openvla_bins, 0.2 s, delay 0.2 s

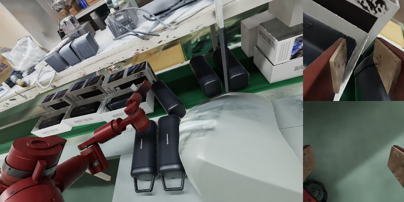R 739 570 292, 60 31 73, 70 24 -67, 74. L -54 -68 803, 8 -34 94, 64 -70 -30, 25. Base. Head 46 56. Camera 628, -42 -62 -66

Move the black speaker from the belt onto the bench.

128 128 128 128 128 128 255 128 128 128 128 128 128 89 130 136 125 128 128
